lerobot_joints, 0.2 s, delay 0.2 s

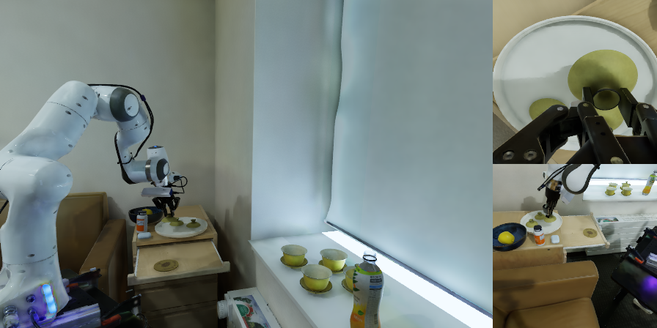R joints 16 38 9 -106 -18 158 11, 633 306 139, 24 10 -97, -44 90 -1, 28. Camera -204 -847 558, 77 62 -13, 62 -78 -1
{"j1.pos": 16.0, "j2.pos": 38.3, "j3.pos": 9.3, "j4.pos": -106.1, "j5.pos": -18.0, "j6.pos": 158.2, "j7.pos": 10.5, "grip.pos": 33}

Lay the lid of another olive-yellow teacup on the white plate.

{"j1.pos": 18.5, "j2.pos": 49.3, "j3.pos": 9.0, "j4.pos": -95.2, "j5.pos": -19.0, "j6.pos": 158.1, "j7.pos": 10.9, "grip.pos": 0}
